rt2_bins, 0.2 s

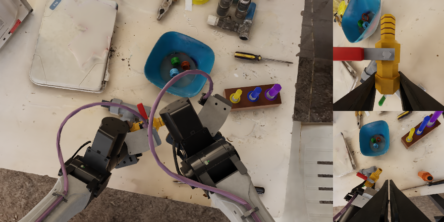R 309 -16 185, 44 8 -89, -30 -92 -24, 2. L 297 125 63, 57 -23 -79, -76 -52 -40, 40. Camera 142 12 990, 23 4 -97, 17 -99 0

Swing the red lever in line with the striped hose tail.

0 131 125 130 126 136 136 252 126 123 124 139 121 107 255
